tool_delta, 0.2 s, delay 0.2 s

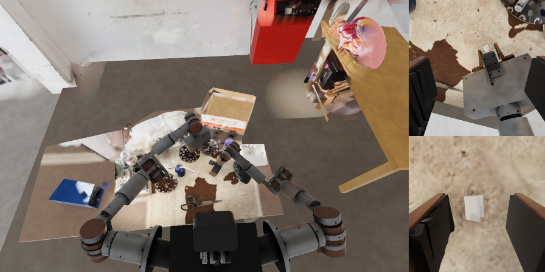R 38 1308 473, -20 97 11, 50 1 87, 37. L -45 1114 521, 15 98 -15, 80 -3 60, 60. Camera 1336, -2 88 48, 100 2 0

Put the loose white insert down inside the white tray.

R499499512500500499494 L500500500500500500501
